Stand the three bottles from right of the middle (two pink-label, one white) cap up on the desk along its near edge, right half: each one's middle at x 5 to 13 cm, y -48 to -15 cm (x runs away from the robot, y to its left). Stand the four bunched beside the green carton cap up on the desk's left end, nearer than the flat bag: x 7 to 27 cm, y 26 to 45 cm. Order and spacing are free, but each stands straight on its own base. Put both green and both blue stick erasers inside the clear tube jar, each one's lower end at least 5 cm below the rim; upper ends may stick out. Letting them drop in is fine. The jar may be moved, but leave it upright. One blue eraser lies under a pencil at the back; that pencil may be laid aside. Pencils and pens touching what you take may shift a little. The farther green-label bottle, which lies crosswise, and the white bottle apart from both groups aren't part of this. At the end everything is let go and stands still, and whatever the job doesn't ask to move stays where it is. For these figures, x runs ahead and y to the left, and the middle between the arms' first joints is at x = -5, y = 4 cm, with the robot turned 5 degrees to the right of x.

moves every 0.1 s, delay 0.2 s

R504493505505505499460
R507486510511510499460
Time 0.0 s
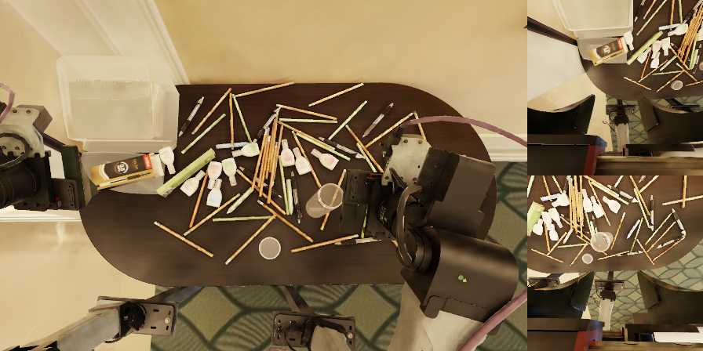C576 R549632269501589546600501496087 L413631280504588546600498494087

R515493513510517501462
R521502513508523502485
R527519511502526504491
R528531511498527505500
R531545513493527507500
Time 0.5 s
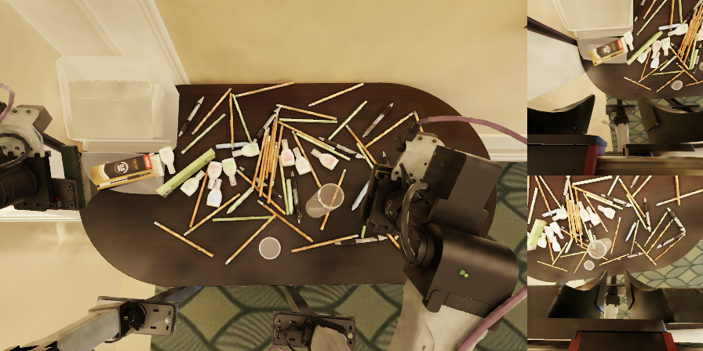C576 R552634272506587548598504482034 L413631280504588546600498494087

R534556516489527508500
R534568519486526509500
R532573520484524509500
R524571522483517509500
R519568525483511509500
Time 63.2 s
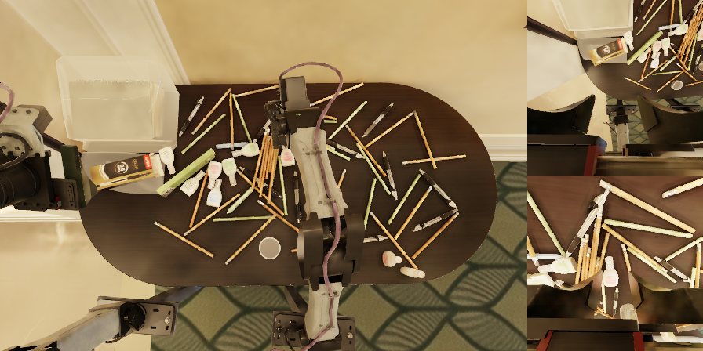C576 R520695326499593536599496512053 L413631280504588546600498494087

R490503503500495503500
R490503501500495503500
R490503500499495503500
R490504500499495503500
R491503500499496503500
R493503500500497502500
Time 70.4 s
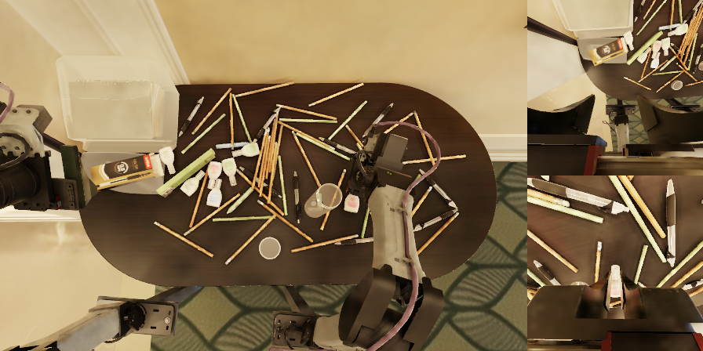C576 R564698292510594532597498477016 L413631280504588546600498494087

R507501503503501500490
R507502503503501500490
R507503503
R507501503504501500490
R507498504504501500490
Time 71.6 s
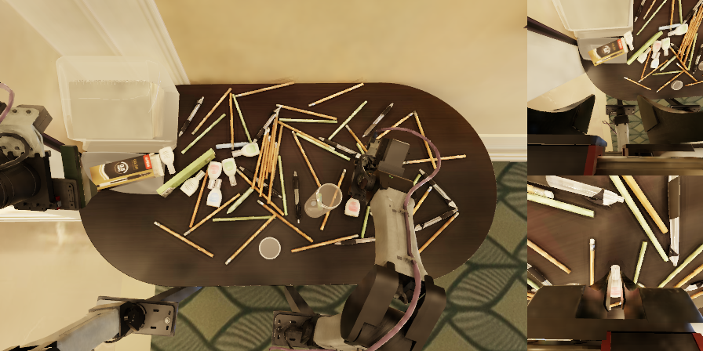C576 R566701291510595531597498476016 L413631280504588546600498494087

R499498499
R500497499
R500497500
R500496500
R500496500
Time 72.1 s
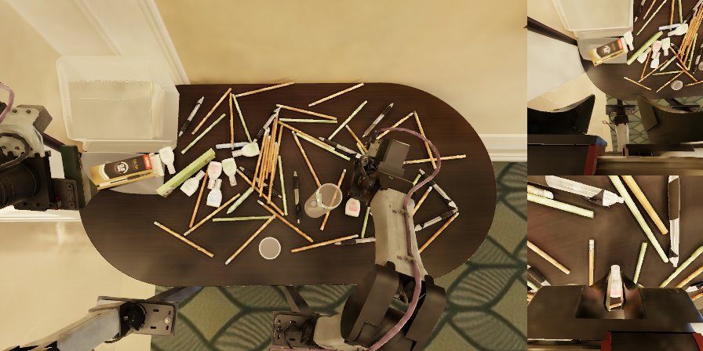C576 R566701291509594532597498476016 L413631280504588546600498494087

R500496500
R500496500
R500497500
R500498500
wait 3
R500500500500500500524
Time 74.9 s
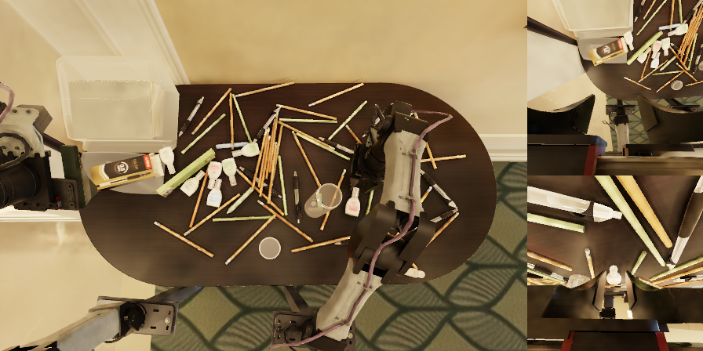C576 R568700294495599487597501476039 L413631280504588546600498494087

R494511486488500501500
R494511486488500501500
R494510486488500501500
R494510485488500501500
R494509485489500500500
R495504487492500500500
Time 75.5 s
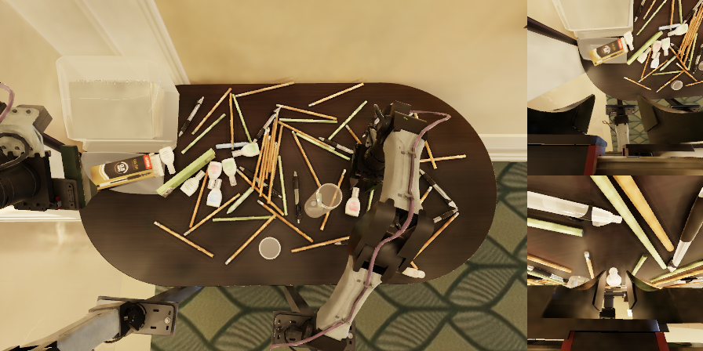C576 R568702293495599485597501476039 L413631280504588546600498494087

R498499492495500499500
R500498495
R501499497
hold
hold
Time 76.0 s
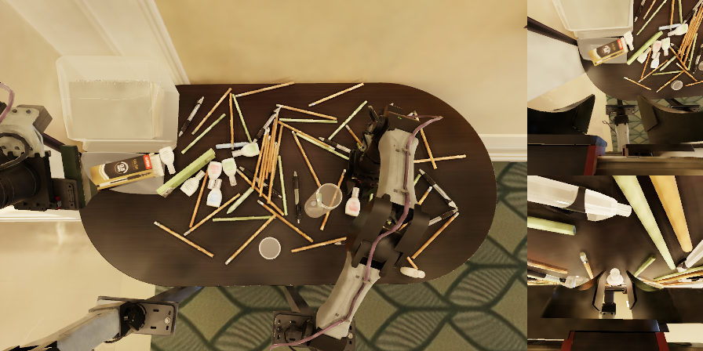C576 R566704290495597476597500477039 L413631280504588546600498494087

hold
R500501501500500500462
R500500501500500500462
R500500501500500500481
R500500501500500500486
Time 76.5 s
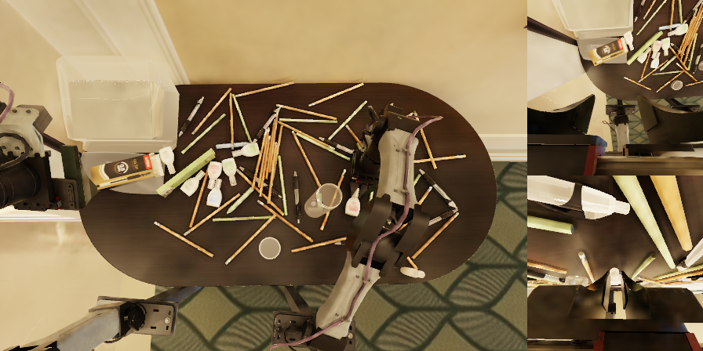C576 R566704290495597476597499476018 L413631280504588546600498494087

R499496504503499502486
R497492507507497503486
R494482506512492508490
R492472505518486514490
R489461496529476523490
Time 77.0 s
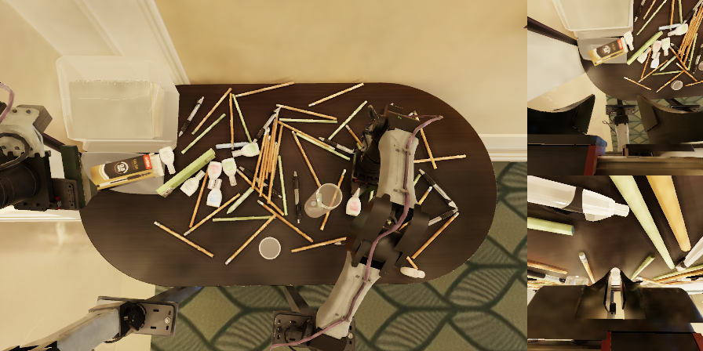C576 R566704290495597476597499477016 L413631280504588546600498494087

R488452491540468531490
R489448477549467531490
R490450472555468529490
R489455466560472521490
R490457468564476514490
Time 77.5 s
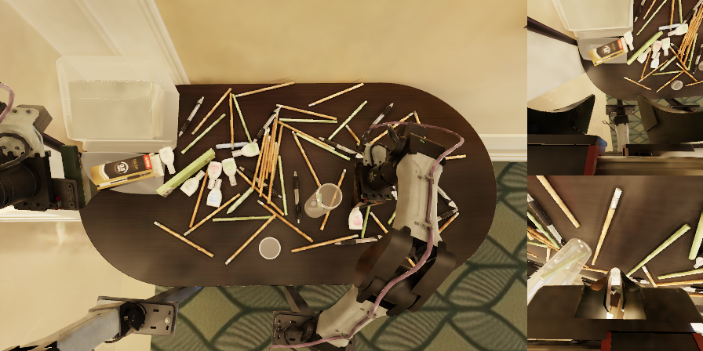C576 R561692278469595496595531505016 L413631280504588546600498494087

R497460470568484501490
R505461474570491492490
R519465482569497481490
R530468489567500473490
R538477495563503468490
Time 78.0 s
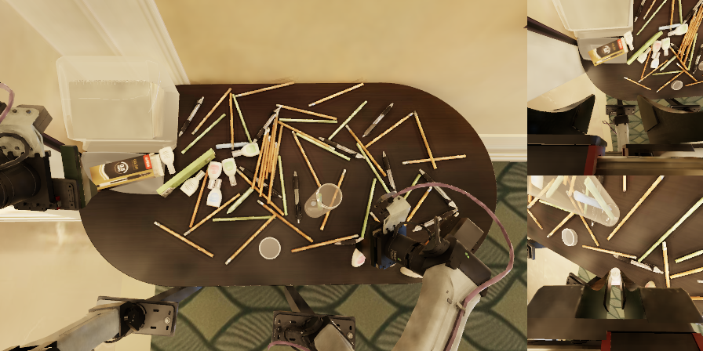C576 R560680254457577547589528536016 L413631280504588546600498494087

R541483496559505466490
R533495500549505474490
R526503502540506481490
R514506505526504492490
R505507504515503500490
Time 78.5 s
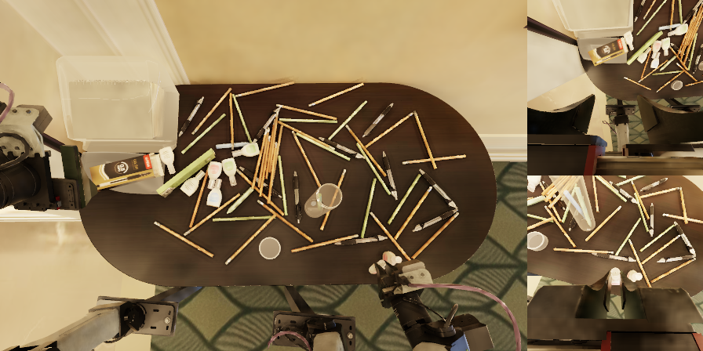C576 R571681244482546587596491525016 L413631280504588546600498494087

R506498505510502498490
R506494505510502495490
R506490506510502493490
R506490506510502493490
R506490506510502493490
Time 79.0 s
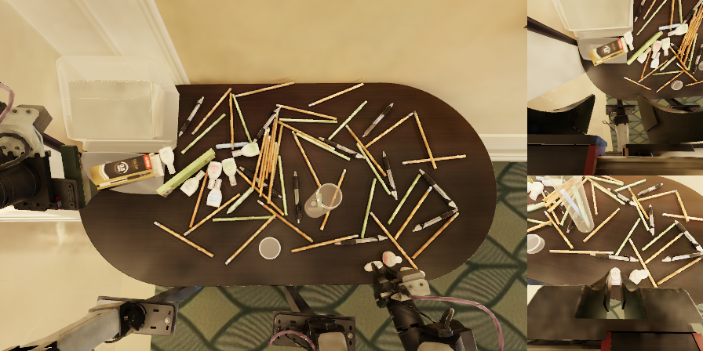C576 R571686244481538590597494523016 L413631280504588546600498494087

R506490506510502493490
R506490505509502494490
R505490504507501495490
R503491504505501496490
R501494503503500497490
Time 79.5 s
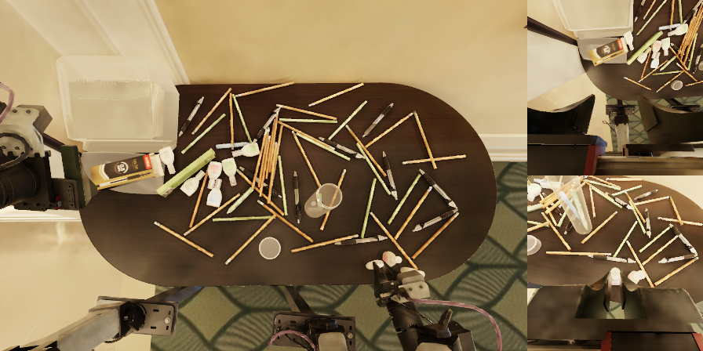C576 R572685244483534592597490521016 L413631280504588546600498494087

R500497501
hold
hold
R499502500
R499502500
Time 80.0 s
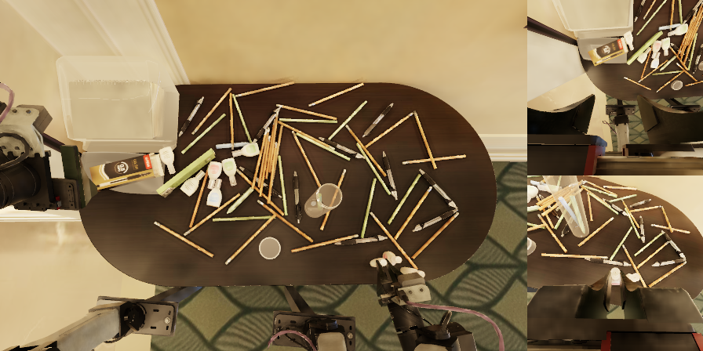C576 R572683245485531594597485520016 L413631280504588546600498494087

R499502500
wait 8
R500504499499500504490
R500508499499501507490
R500510499499500508490
R500509499499500507490
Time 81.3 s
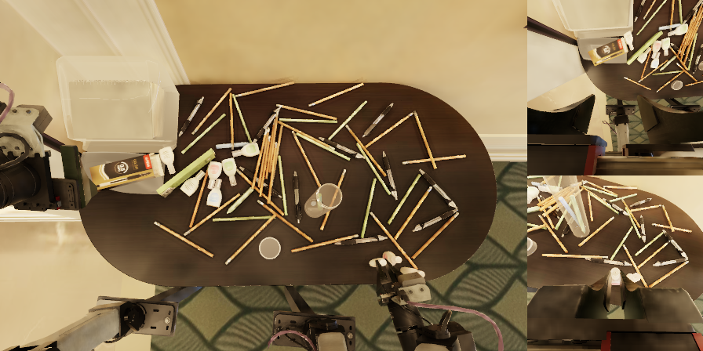C576 R572684245484531594597488520016 L413631280504588546600498494087

R501507499499500506490
R502505500499500504490
R503503500499500503490
R503504499
R503504499
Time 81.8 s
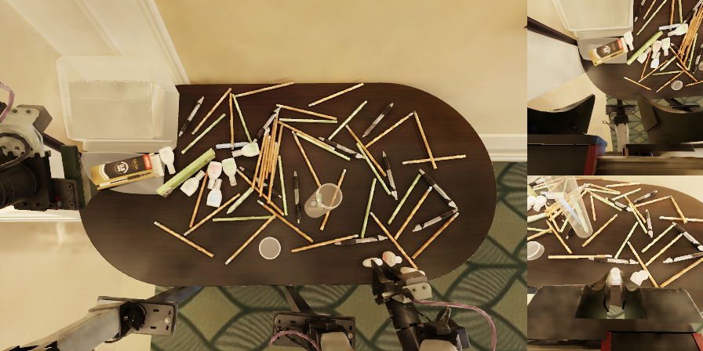C576 R571688245482529594598498520016 L413631280504588546600498494087

R502503498
R502503498
R502504498
R502504498
R502503498
R502503498
R502503498
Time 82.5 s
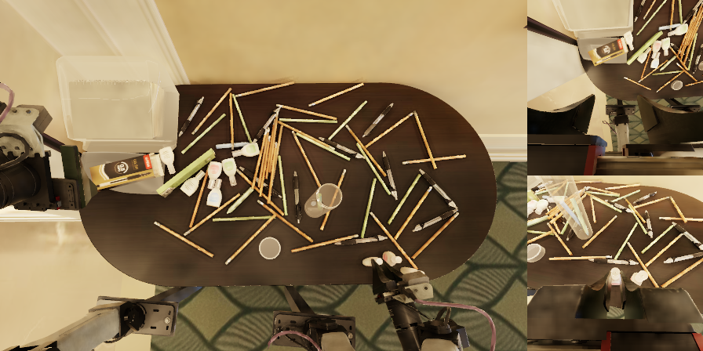C576 R571688246481528594598500519016 L413631280504588546600498494087

R501503498
R501503498
R500503498
R500503498
R500503499
R500502499
R500501499499500499522 L501494506505500501460
R500499499499500498522 L502488512510500502460
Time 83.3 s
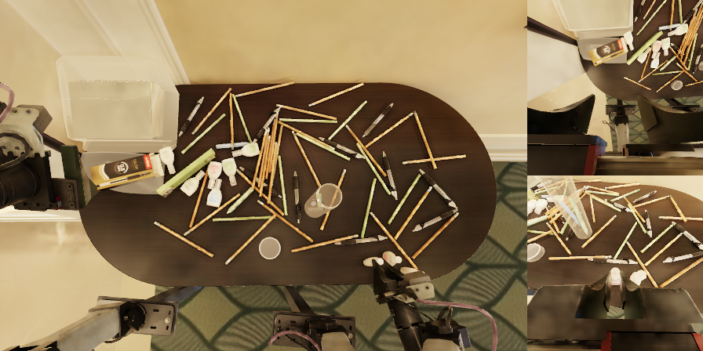C576 R572688245481529594598500519016 L413631280504588546600498494087

R500499499500500498519 L513489515513504502461
R500493503504501499500 L524492516515507502485
R497487503505501500500 L538503514513512501491
R494483503504502500500 L545512514511513501500
R492470502503502499500 L552523517507515500500
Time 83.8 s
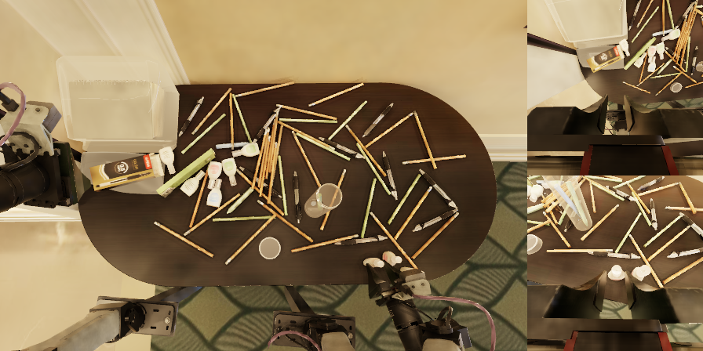C576 R572691243480536591598500522037 L419631282507585553599500487033

R490458502502503498500 L558530519504516500500
R493443503500504500500 L561536521502517500500
R496434503498504503500 L563541521501516501500
R515441504496506514500 L563548523499515502500
R528454506495506525500 L564552522498513502500
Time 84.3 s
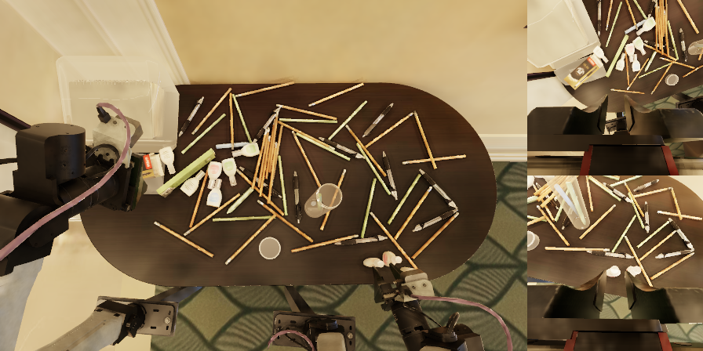C576 R574681242486543589597489520037 L442643284522584549592500460033

R534466512498504523500 L563553522499511502500
R533470517502501515500 L562553521500510502500
R522469521506498505500 L560553519501509501500
R519468523509497499500 L559555519501508501500
R508482519509497504500 L553553517502506501500
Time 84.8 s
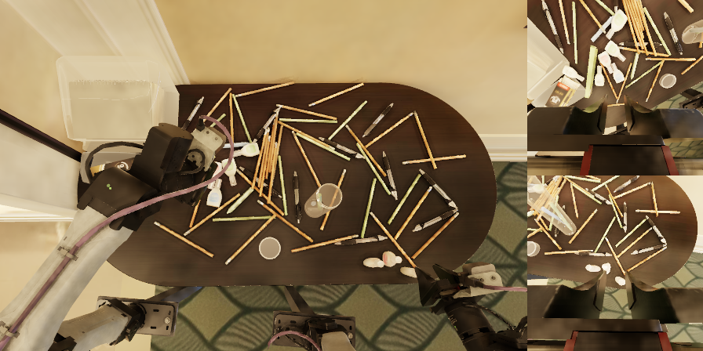C576 R593668243487551585599498517037 L468664288528588537580499440033

R499492515508498508500 L549551515502505500500
R493494513508499509500 L539546512502503500500
R490490512508499507500 L532544509502502500500
R489486512508499506500 L522540505500501501500
R490486511509499506500 L515538502499501503500
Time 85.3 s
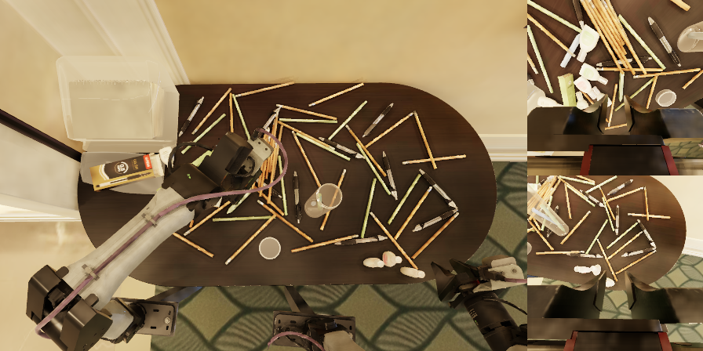C576 R600667246485551585598497519037 L487684291531590531572499431033

R490486511509499506500 L506532498497500504500
R490486511508500506500 L500528495496499505500
R491486511509500505500 L497520496497499504500
R493486510508500504500 L497515497498499504500
R495488508507500503500 L498513497498499503500
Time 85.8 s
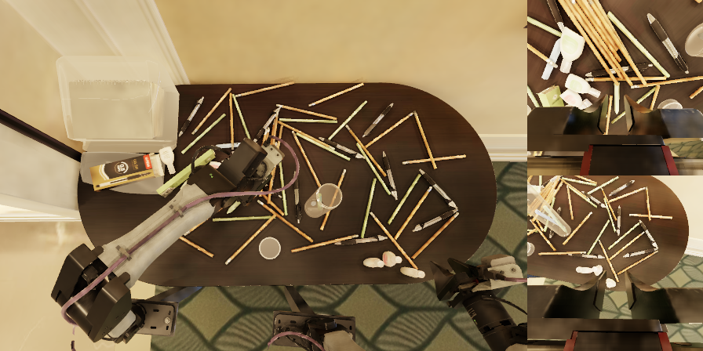C576 R598666246484550585598499519037 L491694291530591528570499429033

R497490506506500502500 L498512497498499503500
R499493504504500501500 L498512497498499503500
R500496502 L498512497498499503500
R500498501 L498510498499499503500
L499506498
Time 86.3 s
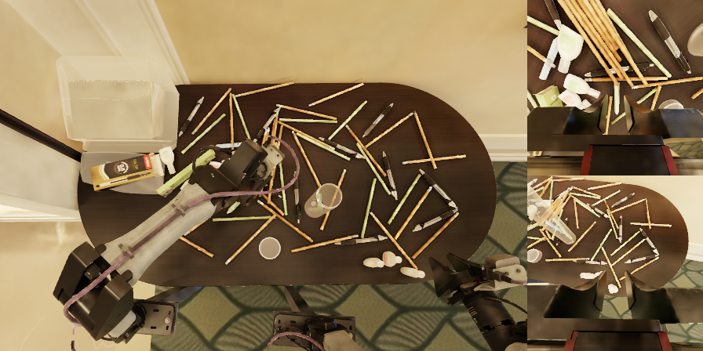C576 R597663248482544588598501519037 L491695291529592527570499429033

L499503499
L499501499
hold
hold
hold
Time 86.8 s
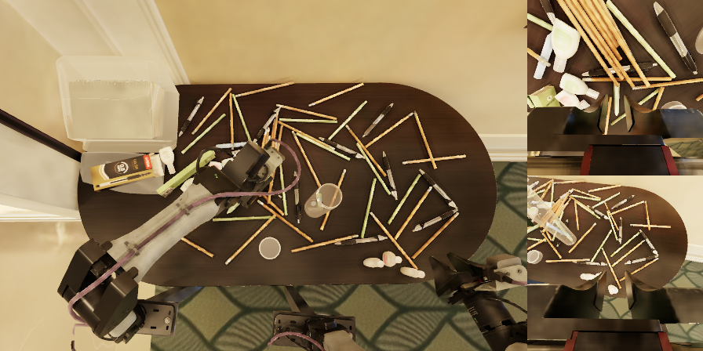C576 R597663249482543588598501519037 L491697291527593527571500430033

L501502500
L502503500
L502507501499500500500
L503510501498500501500
L502511501
L503508502498500501500
L504503503
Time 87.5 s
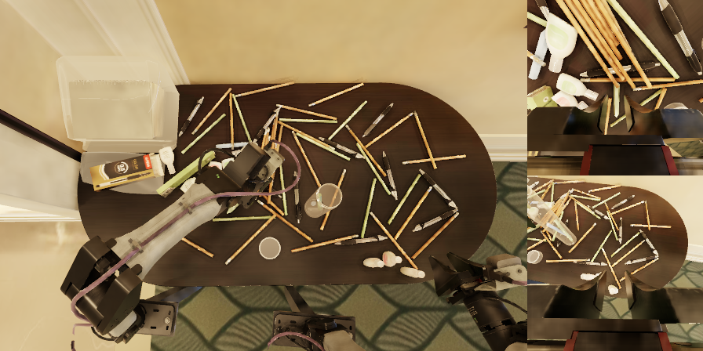C576 R597663249482543588598501519037 L490700290525593525571500430033

L504501503
L505500504
L505500504500500499500
L504501504
L504502504
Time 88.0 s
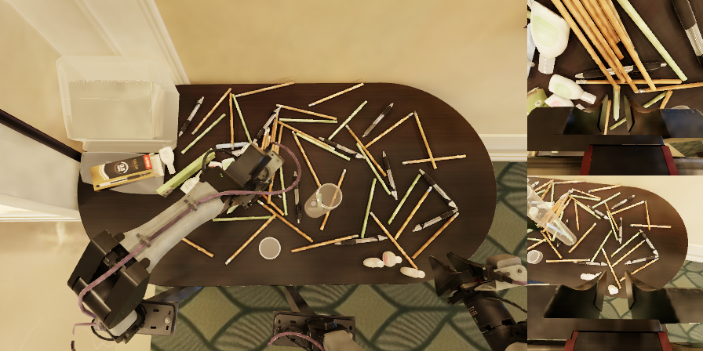C576 R597663249482543588598501519037 L490703290523594523571500430033

L504502504
L504502504
L504502504
L504502504
L504502504
L504502504
L504502504
L504502504
L504501504500501500466
L504499504500500499466
L503499503500500500483
L503499502500500500488
L505495505502501498488
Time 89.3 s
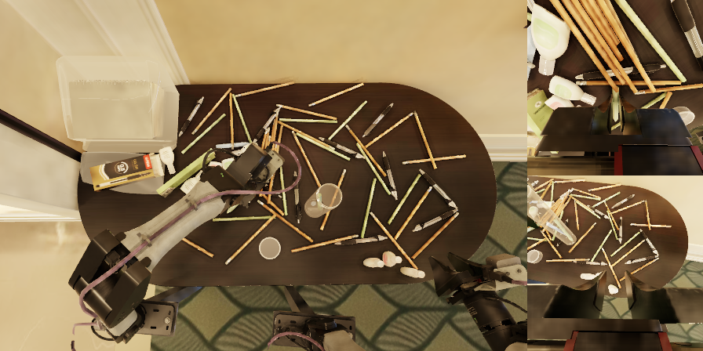C576 R597663249482544588598501519037 L490703290524594524571500430012

L507491508503500497488
L511477512508501493490
L514463516513500489490
L520439518524501480490
L521417517532501473490
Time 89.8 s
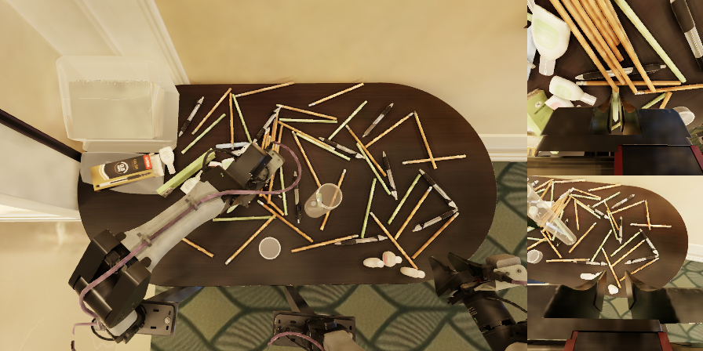C576 R597663249482544588598501519037 L491703291524594525572500430012

L526393512540503465490
L533378513545504460490
L537377507545505459490
L539379502543506459490
L541383497540507459490
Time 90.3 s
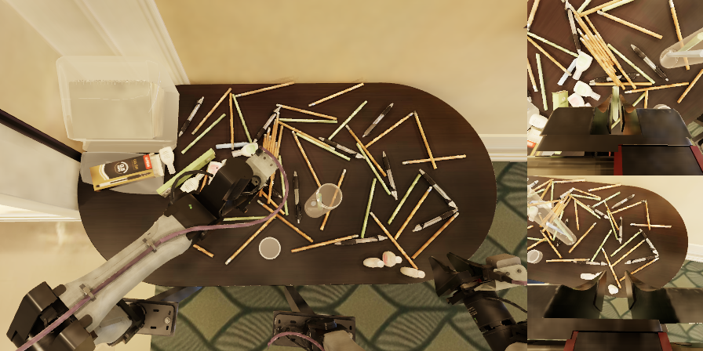C576 R597663249482544588598501519037 L496680291550569551570503428012

L540383493538508459490
L541383489536508459490
L541381485535508458490
L541383481533509458490
L540388479532509458490
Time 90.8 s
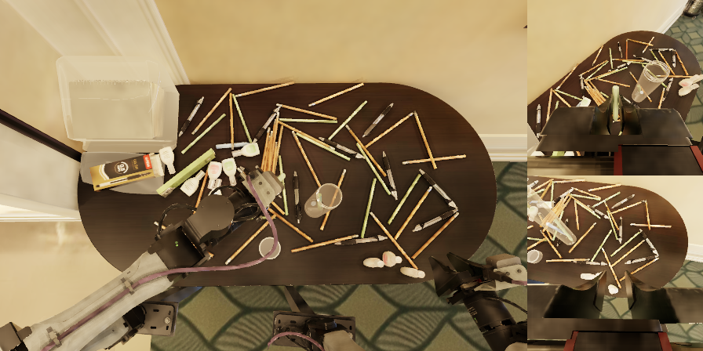C576 R597663249482544588598501519037 L512650287575521562563505422012

L541408480527508461490
L543421480524508464490
L537443483518507471490
L530461486514506477490
L515481492508503487490
